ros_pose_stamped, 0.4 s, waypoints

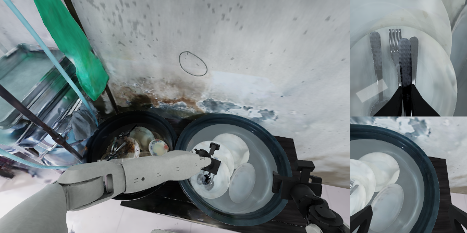R 391 -305 1099, 78 -10 -62, 1 -99 17, 89. L 473 -77 856, 22 -37 -90, -36 -89 28, 11. Base. Head 8 55. Camera 151 67 1722, 57 8 -82, 14 -99 0
right_pose: {position: {x: 0.3909, y: -0.3052, z: 1.0987}, orientation: {x: 0.898, y: 0.040, z: 0.432, w: 0.074}}
right_gripper: {position: 0.0892}
left_pose: {position: {x: 0.4730, y: -0.0770, z: 0.8558}, orientation: {x: 0.962, y: -0.162, z: 0.141, w: 0.171}}
left_gripper: {position: 0.0106}
base: {forward: 0.0000, left: 0.0000, turn_left: 0.000}
head: {pan: 0.142, tilt: 0.965}

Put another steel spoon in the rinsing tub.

right_pose: {position: {x: 0.3908, y: -0.3052, z: 1.0986}, orientation: {x: 0.898, y: 0.040, z: 0.432, w: 0.074}}
left_pose: {position: {x: 0.4775, y: -0.0862, z: 0.8266}, orientation: {x: 0.959, y: -0.160, z: 0.142, w: 0.186}}
left_gripper: {position: 0.0000}
